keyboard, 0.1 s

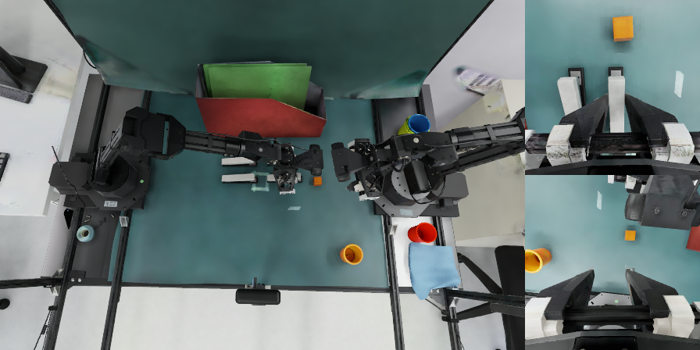R 244 772 233, -25 97 -3, -11 0 99, 41. L 106 931 290, 32 95 0, 0 0 -100, 20. Camera 975, 1 95 30, 100 -1 0

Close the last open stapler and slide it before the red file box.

L> d2 r1 x20
